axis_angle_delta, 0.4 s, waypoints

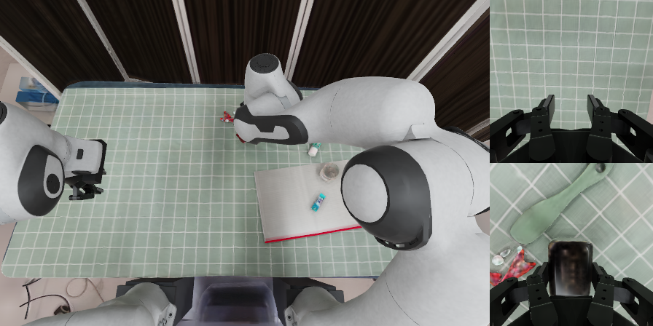R 583 -63 46, 0 0 -100, -70 -71 0, 50. L 327 350 214, 0 0 -100, -100 -6 0, 41. Camera 155 -19 878, 33 -1 -94, 3 -100 2

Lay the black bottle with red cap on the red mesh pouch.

right position: -0.4 0.0 1.6; rotation: -0.84 0.53 -0.11 0.5; gripper: 1.0
left position: 0.0 0.1 0.0; rotation: -0.05 -0.20 -0.98 0.1; gripper: 4.1
